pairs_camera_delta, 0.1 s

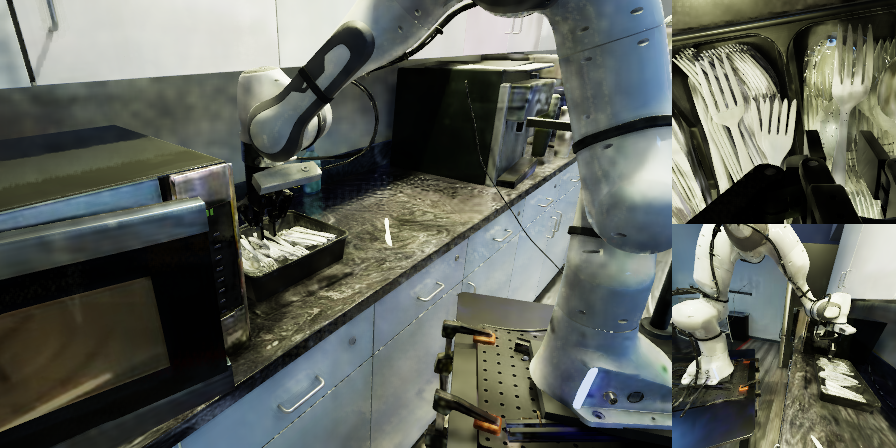R -155 19 915, -4 87 48, -79 26 -55, 25. Camera 509, -1 -91 -40

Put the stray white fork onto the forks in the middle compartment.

position x=-5 y=-5 z=+5 rotation rx=+1.0 ry=+0.5 rz=+0.2 grip=+1
